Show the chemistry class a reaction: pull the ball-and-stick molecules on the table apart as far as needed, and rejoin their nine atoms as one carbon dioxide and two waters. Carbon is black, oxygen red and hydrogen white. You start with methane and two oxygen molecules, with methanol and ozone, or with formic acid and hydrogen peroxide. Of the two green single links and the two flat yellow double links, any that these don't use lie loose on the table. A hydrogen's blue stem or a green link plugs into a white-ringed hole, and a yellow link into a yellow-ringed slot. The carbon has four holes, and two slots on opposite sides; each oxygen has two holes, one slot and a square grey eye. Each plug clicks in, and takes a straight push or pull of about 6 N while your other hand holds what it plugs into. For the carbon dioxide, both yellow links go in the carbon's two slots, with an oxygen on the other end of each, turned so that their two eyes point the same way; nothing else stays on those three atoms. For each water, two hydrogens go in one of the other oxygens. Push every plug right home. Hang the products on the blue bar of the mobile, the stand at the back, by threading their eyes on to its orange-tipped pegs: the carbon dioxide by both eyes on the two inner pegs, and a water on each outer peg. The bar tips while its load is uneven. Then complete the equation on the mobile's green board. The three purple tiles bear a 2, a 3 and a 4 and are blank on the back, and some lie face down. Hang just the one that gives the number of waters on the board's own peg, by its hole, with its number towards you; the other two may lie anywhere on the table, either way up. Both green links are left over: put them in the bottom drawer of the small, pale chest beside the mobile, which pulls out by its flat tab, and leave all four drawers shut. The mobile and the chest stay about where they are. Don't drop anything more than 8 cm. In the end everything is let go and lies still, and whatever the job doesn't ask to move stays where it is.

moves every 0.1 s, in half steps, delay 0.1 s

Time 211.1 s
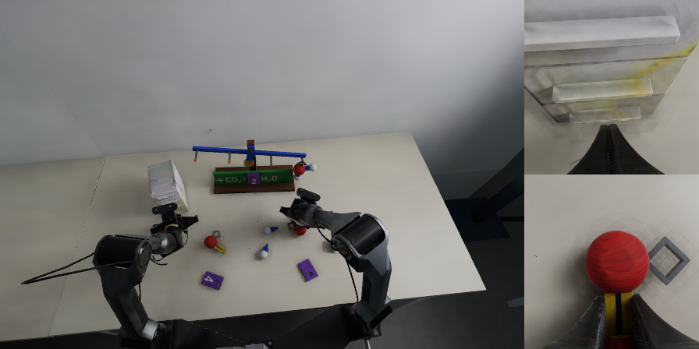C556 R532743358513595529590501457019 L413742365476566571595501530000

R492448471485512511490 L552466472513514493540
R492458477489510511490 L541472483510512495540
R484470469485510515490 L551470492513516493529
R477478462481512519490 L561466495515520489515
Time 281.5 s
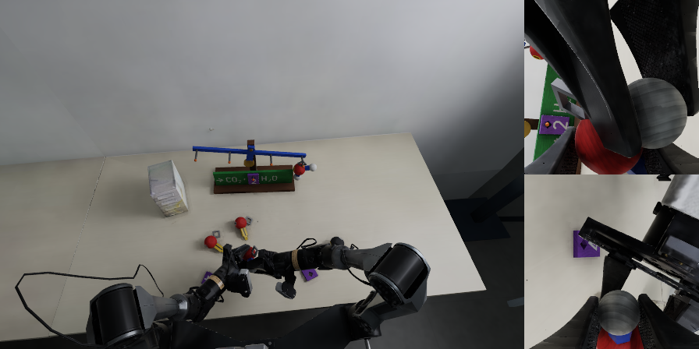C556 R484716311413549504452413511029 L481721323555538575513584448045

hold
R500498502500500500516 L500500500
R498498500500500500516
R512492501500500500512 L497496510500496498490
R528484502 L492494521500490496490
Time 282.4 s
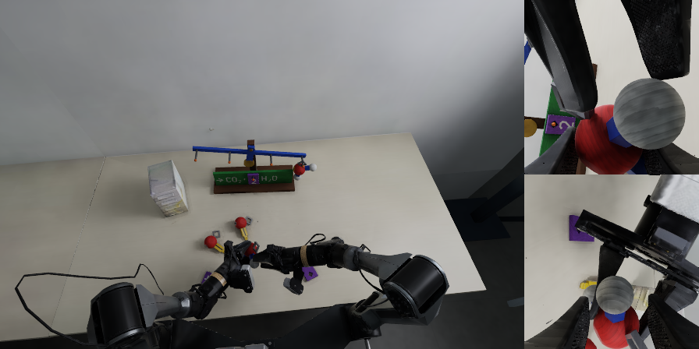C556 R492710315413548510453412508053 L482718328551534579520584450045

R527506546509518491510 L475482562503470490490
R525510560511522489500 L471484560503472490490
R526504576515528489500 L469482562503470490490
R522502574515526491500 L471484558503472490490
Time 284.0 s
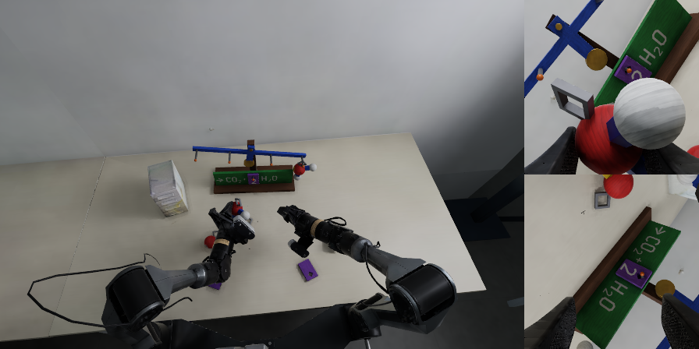C556 R514711353448559562437424519063 L470708357512523596559577474045

R565518541494528479500 L448488544503470490490
R575522540492530477500 L444490548501468488490
R562518531491526481500 L451492540501472490490
R568524523488526479500 L447490542501470490490
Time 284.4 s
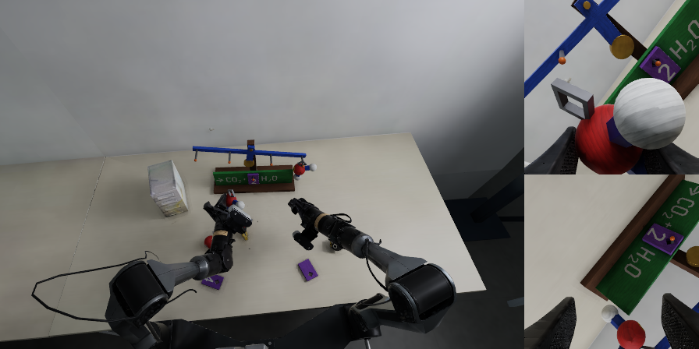C556 R524712360465564568433432530063 L464706363501522598566573483045

R579528520482530479500 L440490546501468488490
R587532511476534478500 L432488551503462486490
R588536503470534476500 L426490550503460484490
R581542492464530477500 L424492546501460484490
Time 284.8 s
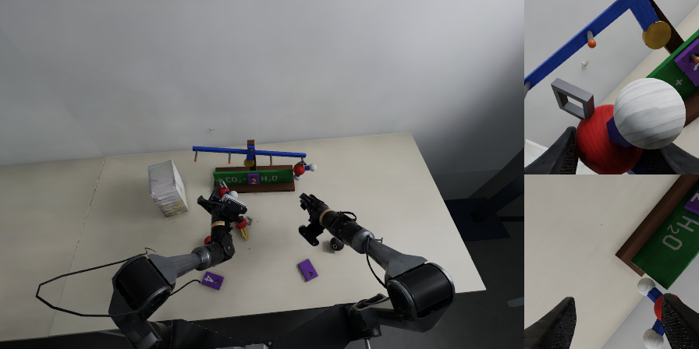C556 R537716362486575565433445549063 L457704371485521597574567496045

R575546488461528481500 L422494544501462484490
R568548481459526483500 L421494540501462482490
R564548479457526485500 L421496538501462482490
R558544472457524487500 L425498538501462484490
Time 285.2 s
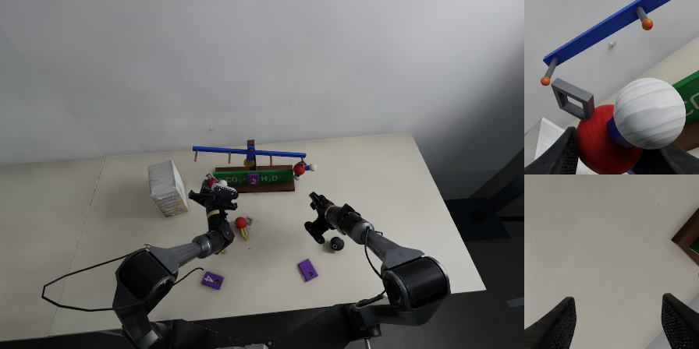C556 R547722360500586551436461566063 L448703377472522593579561509045

R555542468455522489500 L427500539501464484490
R549538462455520490500 L439500537501472488490
R543536457452520492500 L449502536501478492490
R538532453452520494500 L466502527498486496490
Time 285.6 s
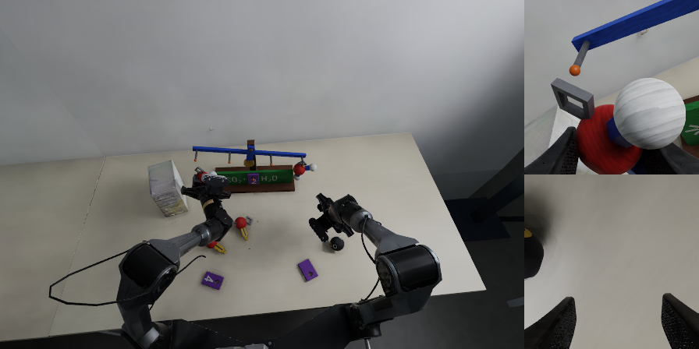C556 R554728356510595529443481580063 L440702383459524588581554523045

R534528450450518496500 L476504520498490498490
R528522448452516498500 L481506513498494500490
R522516450456514501500 L483506509
R515512459464510501500 L484506505
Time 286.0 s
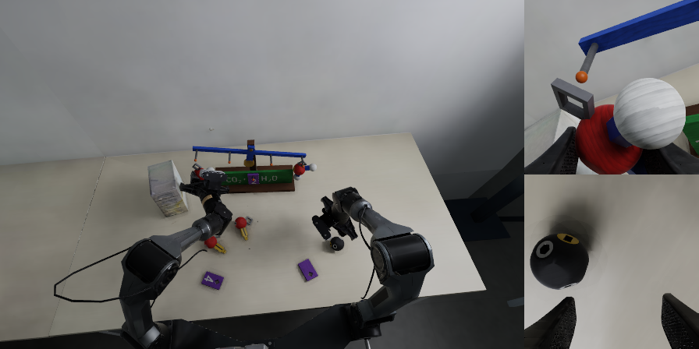C556 R558731350512599505451501587063 L439702385457524587581553525045

R511508465468508502500 L486504505
R510506469472508502500 L486504505
R510504469474508502500 L486504505
R508504471476506502500 L488504503
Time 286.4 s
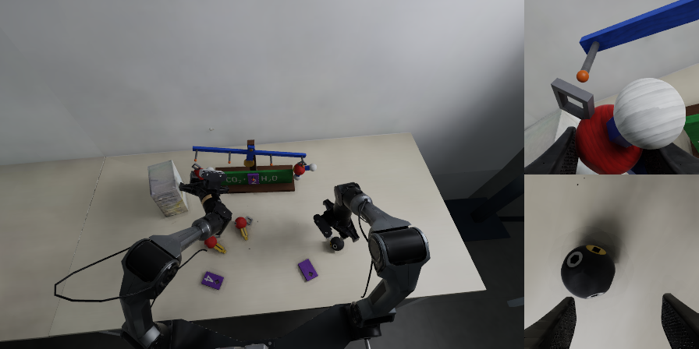C556 R559732345509599488455515588063 L438702386456524586580553526045

R508502477480504500500 L492504501
R508502477480504500500 L496504502
R508500475478504500500
R508502479482504501500
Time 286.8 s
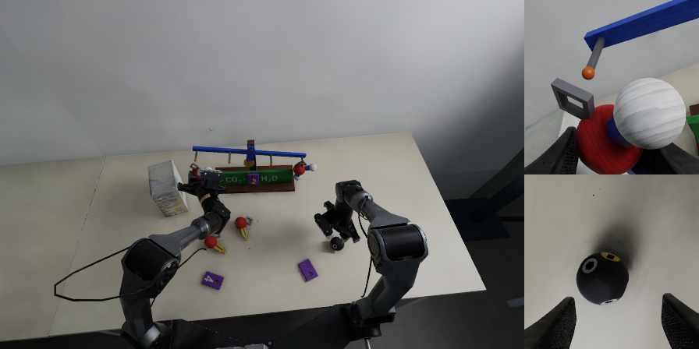C556 R559732342507598481457521588063 L436703386455524586580553527045

R507502485488502499500
R507502488492502499500
R509502491494502500500
R509502491494502498500
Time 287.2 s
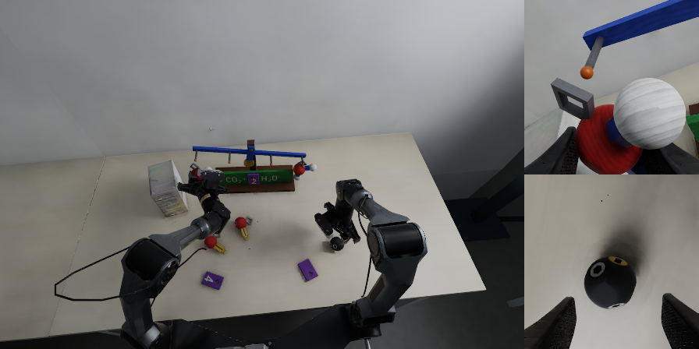C556 R559732341506597477457523587063 L437703386455525586580553526045

R509502491492500497500
R507502492494500498500
R506502496
R504502498
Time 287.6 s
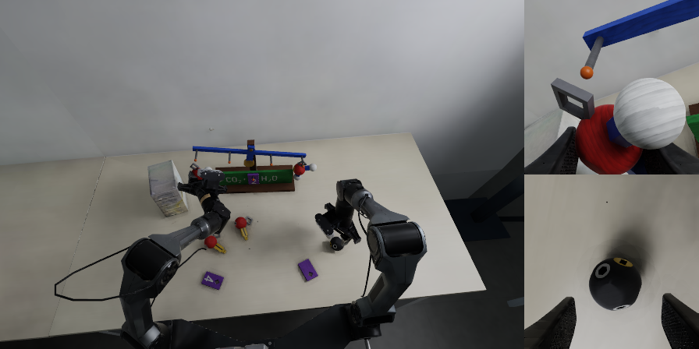C556 R559732340506596475458526587063 L437703386455525586580553526045

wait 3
L500500502498498498490
L500500504496498496490
L501500510
L501500514
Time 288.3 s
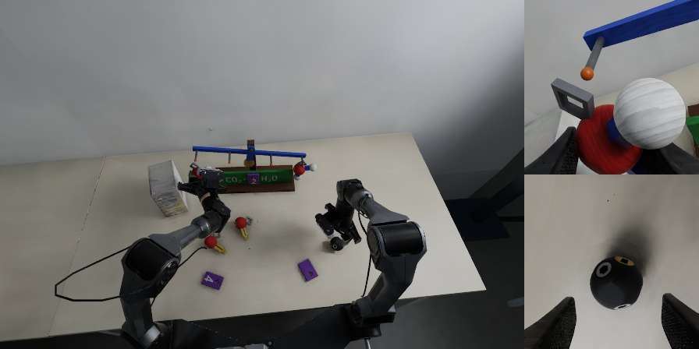C556 R560733340507596474458526587063 L437703387455526585581552527045

L499500512
L499500512
L499500514
L501500512
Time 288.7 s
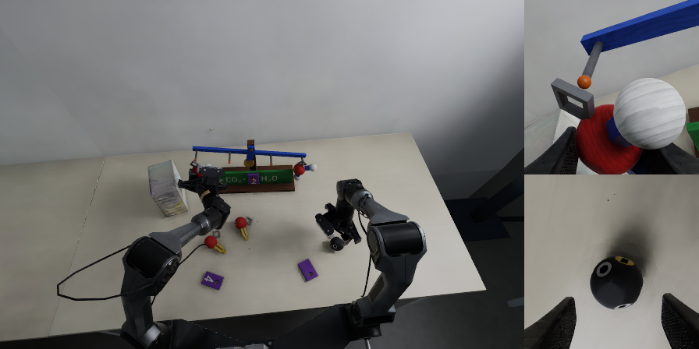C556 R560733340507596474458526587063 L436703389455527585581552527045

L501500512
L501500514
L501500514
L499500516
